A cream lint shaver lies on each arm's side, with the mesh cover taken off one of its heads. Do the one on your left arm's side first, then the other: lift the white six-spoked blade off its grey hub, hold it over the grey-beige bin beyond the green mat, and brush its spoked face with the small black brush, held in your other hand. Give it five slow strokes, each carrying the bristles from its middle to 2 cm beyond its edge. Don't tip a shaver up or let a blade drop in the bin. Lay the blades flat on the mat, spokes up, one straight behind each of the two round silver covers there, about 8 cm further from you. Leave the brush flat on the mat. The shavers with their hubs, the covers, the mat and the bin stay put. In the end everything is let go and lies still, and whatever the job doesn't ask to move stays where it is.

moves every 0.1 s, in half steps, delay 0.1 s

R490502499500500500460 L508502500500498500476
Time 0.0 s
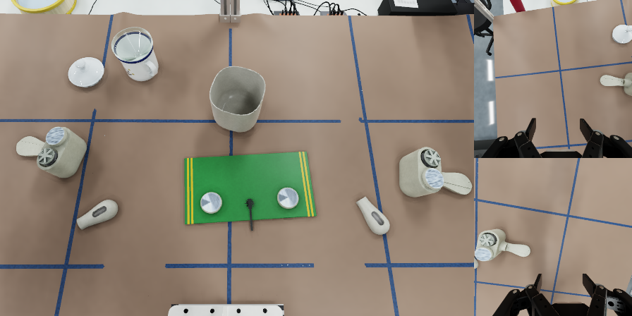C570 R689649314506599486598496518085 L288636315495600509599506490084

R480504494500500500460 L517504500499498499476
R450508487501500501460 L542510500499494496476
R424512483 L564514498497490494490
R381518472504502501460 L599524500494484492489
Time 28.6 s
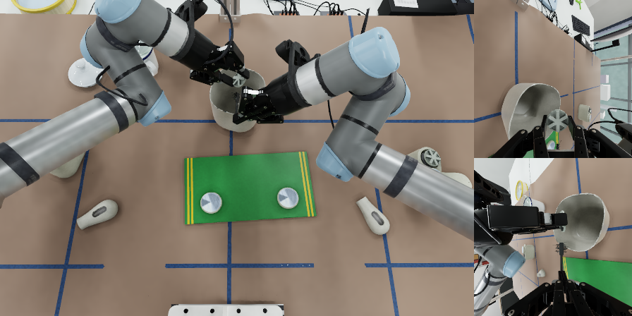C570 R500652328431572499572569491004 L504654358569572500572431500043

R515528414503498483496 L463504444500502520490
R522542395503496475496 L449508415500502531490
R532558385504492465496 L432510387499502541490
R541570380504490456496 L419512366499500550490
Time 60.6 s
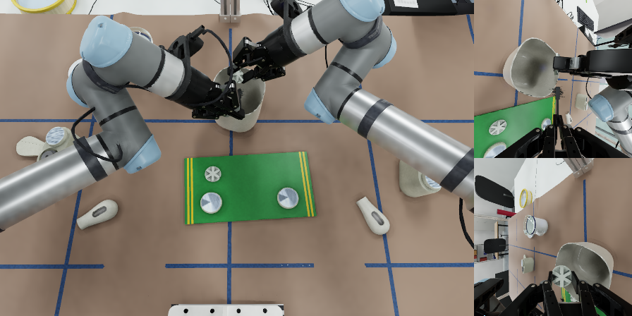C570 R500654359431572500572569500043 L504651332569572499572431509004

R551502457500500483490 L500526426499498513496
R575506439501500476490 L500536412499498521496
R600508416501500467490 L498550408499496530496
R617508399500500460490 L498562408497496537496
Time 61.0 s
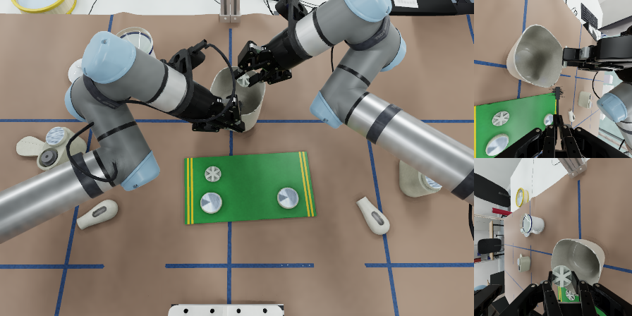C570 R506654355436577500577564500043 L504654323565576500576436510004

R630510386500500458490 L497568410499496541496
R640510379500500455490 L497574412497496545496
R635518378498500453490 L495576414499494547496
R630526378498500453490 L495576414499494547496
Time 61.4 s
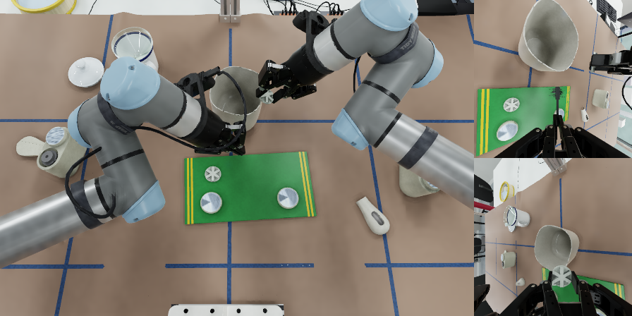C570 R522655342451587501587549500043 L504663312550586500586450512004

R606550385498498453490 L495576414499494547496
R584572389498498453490 L498574414499496547496
R556604398498498453490 L498574414496496547496
R534628404500498455490 L498574414496496547496
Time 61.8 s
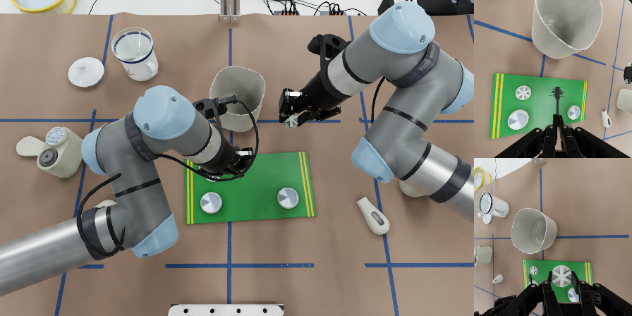C570 R534661329469595500595531500043 L503672302532595501594468515004

R515640414498500456490 L498574419497496545496
R505646421500500458490 L500576424499496544496
R500640435500500460490 L500580438500496540496
R496632445500500466490 L503582449500498537496
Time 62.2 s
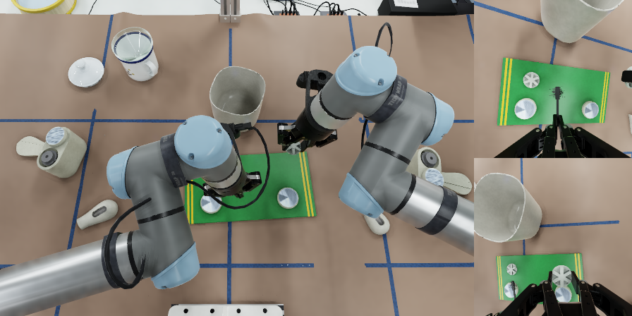C570 R536678319486599500599514499043 L503681292514599500598486517004

R494612460500498472490 L503578463500500528496
R494594472500498477490 L504572476500500523496
R496572482499498484490 L504558484500500514496
R496554487499500490490 L503546492500500508496
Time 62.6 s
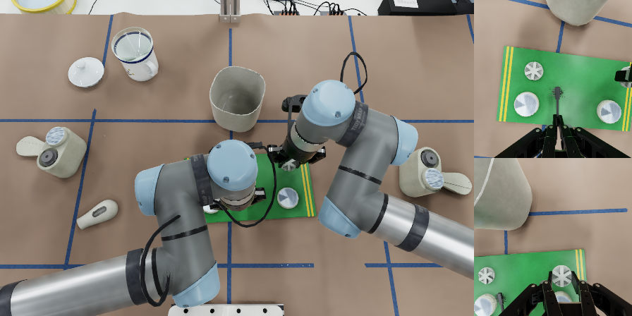C570 R535691315498600500600502500043 L503690288502600500598498517004

R497536492 L503532494
R497524494 L503522497
R496514496 L503512500
R497510497 L503506500
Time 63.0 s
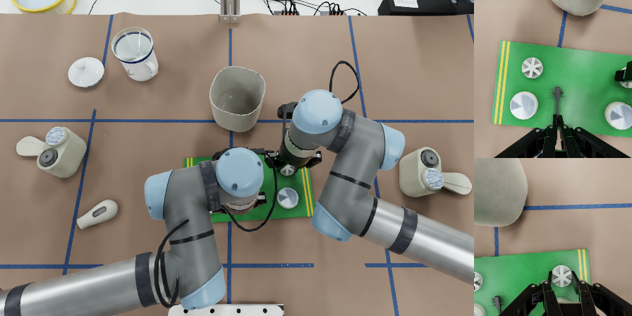C570 R535695314500600500600500499043 L503694287500600500598500517004

R497506497 L503502500
R497504497
R497502497
R497502497
R497502497
R497502497
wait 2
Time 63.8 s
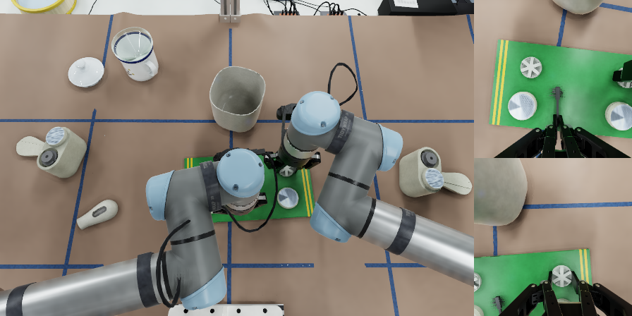C570 R535695314500600500600500500043 L504695287500600500598500517004

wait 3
R501498501500500500518 L500500500499500501520
R500498500500500500518 L500500500499500501520
R500490500500500500518 L500492500499500501520
R500484500500500500518 L499486501500500500520
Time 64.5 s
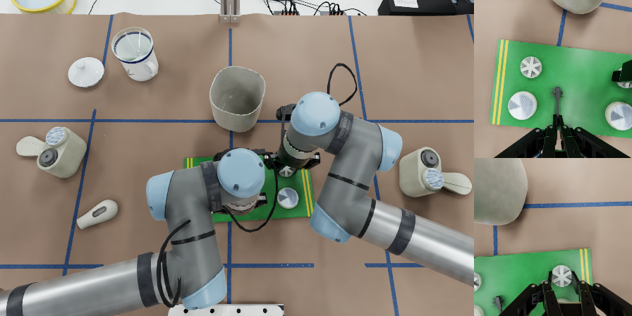C570 R535695314500600500600500500043 L504695287500600499598500517013

R503462500500500500518 L499464501501500501510
R503444500500500500505 L497444503
R513416496 L489416497
R524396490 L480396492
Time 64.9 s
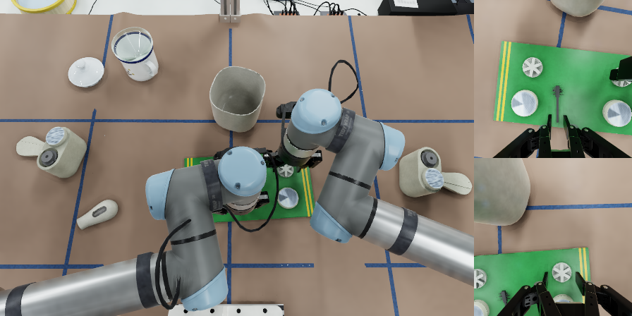C570 R535691314500600500600500500061 L503690287500600500598501517024

R542378477 L460378480
R559366469 L442368471
R568370463 L435370466
R571378460 L431378462
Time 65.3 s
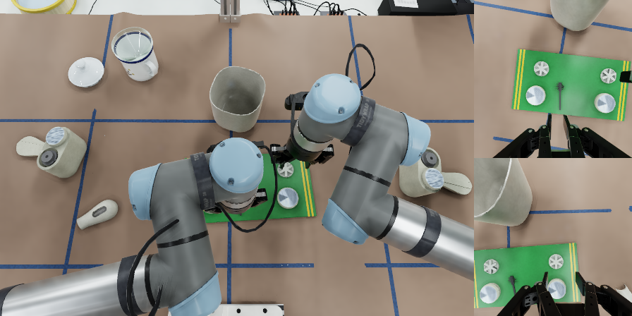C570 R539676311500600500600500500061 L499675284499600500598501517024

R559402466 L440402469
R549424473 L452424475
R534452483 L467452485
R521472490 L480470492
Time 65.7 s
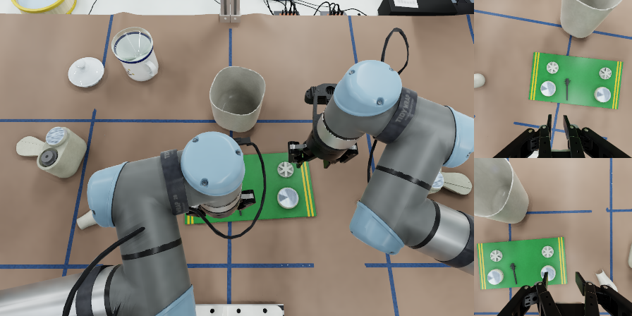C570 R546665307500600500600500500061 L493664280499600500598501517024

R513484496 L489484497
R508492497 L493492499
R506496500 L496496501
R504498499 L496498501
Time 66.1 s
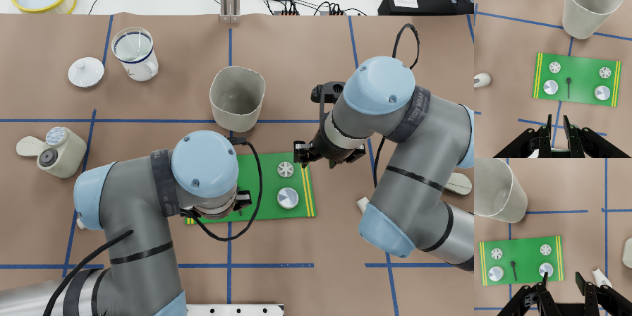C570 R547663306500600500600500500061 L491662280499600500598501517024

hold
hold
hold
hold
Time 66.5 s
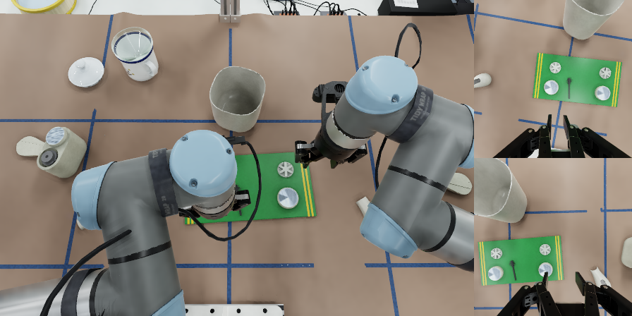C570 R548663306500600500600500500061 L491662280500600500598500517024

hold
hold
hold
hold
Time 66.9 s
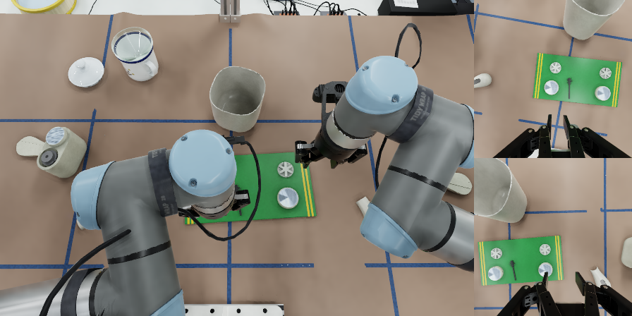C570 R548663306500600500600500500061 L491662280499600500598501517024

hold
hold
hold
hold
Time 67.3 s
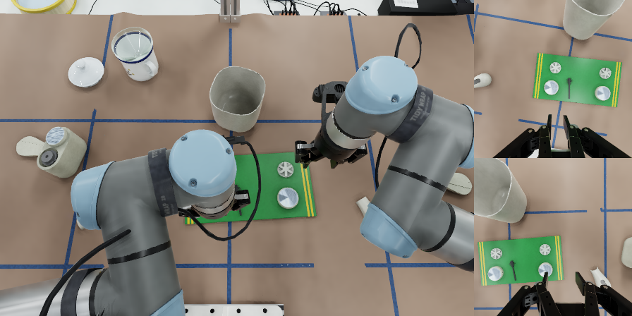C570 R548663306500600500600500500061 L491662280500600500598500517024

hold
hold
hold
hold
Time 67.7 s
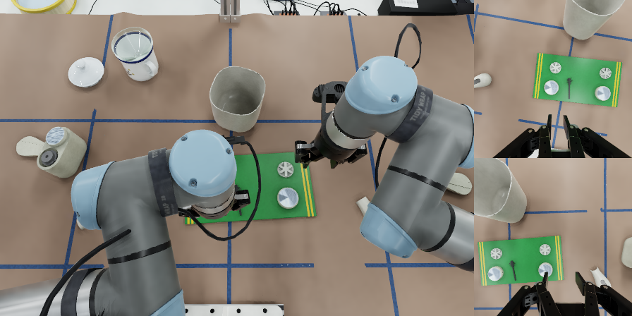C570 R548663306500600500600500500061 L491662280500600500598500517024

done
